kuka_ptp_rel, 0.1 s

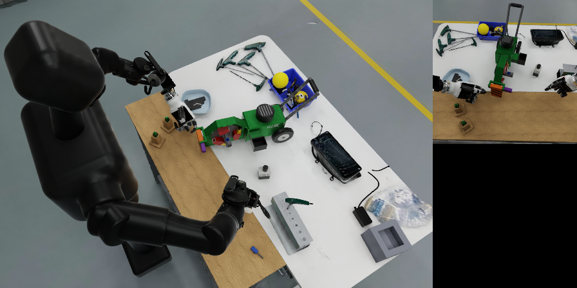R joints 67 -31 -14 72 -4 -9 -30, 401 -168 73, 8 86 -50, 56 -45 -69, 29, tips -41 127 185, -43 177 203, -47 126 145, -65 132 133, -87 137 128. L joints -43 27 -10 -44 12 -43 11, 359 127 102, -10 -99 10, 56 -14 -82, 17, tips 36 111 196, 39 165 208, 41 119 149, 61 124 139, 84 127 136. Camera 92 -569 1270, 24 44 -86, 87 -49 0

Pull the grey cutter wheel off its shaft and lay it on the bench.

R: PTP_REL {A1 -1.10, A2 0.76, A3 1.77, A4 -1.04, A5 3.14, A6 -0.28, A7 -0.22}
R: GRIP(35.4)
L: GRIP(22.0)
